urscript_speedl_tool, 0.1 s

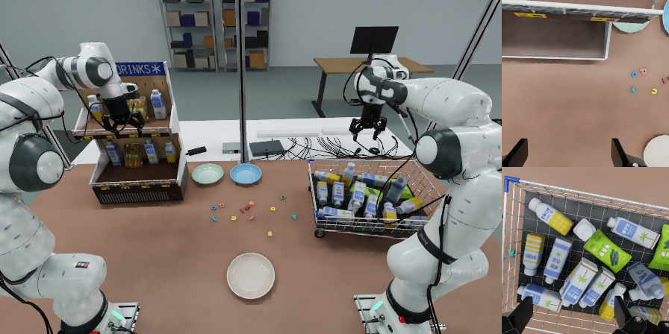R 506 575 934, 1 99 -10, 100 0 9, 89. L -497 515 866, 8 100 -4, 99 -8 7, 89. Camera 996, 0 61 79, 100 0 0

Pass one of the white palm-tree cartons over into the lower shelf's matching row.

speedl(in_tool([0.000, 0.000, 0.000, 0.00, 0.00, 0.00]), a=5) # right
rq_move(0) # right
speedl(in_tool([-0.092, 0.226, -0.086, -0.60, 0.04, -0.57]), a=5) # left
rq_move(0) # left
